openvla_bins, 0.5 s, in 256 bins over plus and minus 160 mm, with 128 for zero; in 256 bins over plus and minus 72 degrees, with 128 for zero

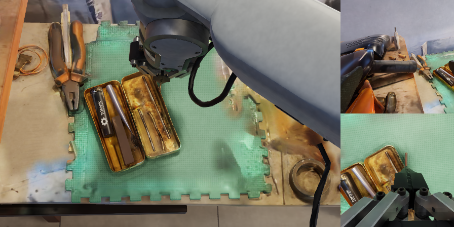R -14 -51 729, -7 24 97, 99 11 4, 2. L -254 61 481, 8 -80 60, 99 12 4, 100. Camera 705, 6 -36 -93

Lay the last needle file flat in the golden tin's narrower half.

107 134 130 132 114 90 0 128 128 128 128 128 128 255
